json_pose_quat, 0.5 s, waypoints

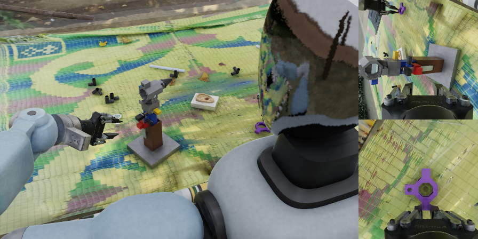R 559 -349 32, 1 -3 -100, 83 56 -1, 15. L 525 205 193, 48 -66 -58, -35 45 -82, 39. Camera -243 272 883, 71 -24 -66, -32 -95 0
{"right": {"position": [0.559, -0.349, 0.032], "rotation": [0.013, 0.468, 0.884, -0.013], "gripper": 0.015}, "left": {"position": [0.525, 0.205, 0.193], "rotation": [0.137, -0.282, 0.842, -0.440], "gripper": 0.039}}

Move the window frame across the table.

{"right": {"position": [0.557, -0.348, 0.036], "rotation": [0.013, 0.626, 0.779, -0.015], "gripper": 0.000}, "left": {"position": [0.525, 0.204, 0.193], "rotation": [0.137, -0.281, 0.842, -0.440]}}
